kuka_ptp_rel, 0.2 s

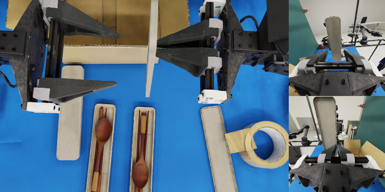R joints -1 -15 41 2 -25 -2, 15 -15 321, 4 100 -1, 100 -4 0, 2. L joints -2 -26 41 0 -11 5, -13 53 350, -3 -100 -8, -100 4 -9, 60. Camera -135 12 681, 21 -2 -98, 1 -100 2

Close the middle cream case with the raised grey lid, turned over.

R: GRIP(0.0)
L: PTP_REL {A1 -0.07, A2 1.69, A3 0.18, A4 -0.76, A5 -4.20, A6 -1.31}
L: GRIP(60.6)
